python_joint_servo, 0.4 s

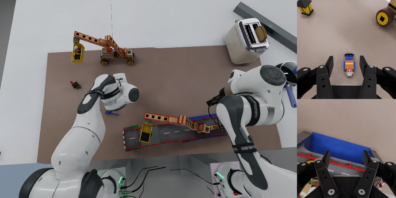R joints -55 -31 63 -117 27 101 -22, 461 -220 237, 0 0 -100, 38 -93 0, 67. L joints -8 16 -9 -120 69 135 -118, 647 381 53, 44 55 -71, 79 -61 2, 54. Camera 324 140 934, 23 -2 -97, -5 -100 1
right.servo_j([-0.969, -0.539, 1.102, -2.039, 0.480, 1.754, -0.382])
right.gripper.move(0.067)
left.servo_j([-0.145, 0.284, -0.152, -2.088, 1.206, 2.358, -2.058])
left.gripper.move(0.054)

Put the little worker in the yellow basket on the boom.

right.gripper.move(0.068)
left.servo_j([-0.155, 0.307, -0.143, -2.064, 1.216, 2.356, -2.058])
